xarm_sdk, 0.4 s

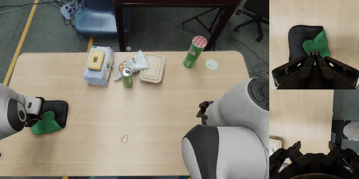R 332 -251 313, 1 0 -100, -100 -1 -1, 85. L 418 429 92, 0 0 -100, -100 0 0, 1. Camera 220 -37 902, 40 2 -92, 2 -100 -1
right.set_servo_cartesian([332.4, -251.2, 312.7, -179.5, -0.2, -89.7])
right.set_gripper_position(849)
left.set_servo_cartesian([418.1, 428.9, 92.1, -179.8, -0.2, -90.0])
left.set_gripper_position(15)

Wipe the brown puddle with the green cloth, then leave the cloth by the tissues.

left.set_servo_cartesian([419.2, 437.4, 21.7, -179.8, 0.2, -90.4])
left.set_gripper_position(2)
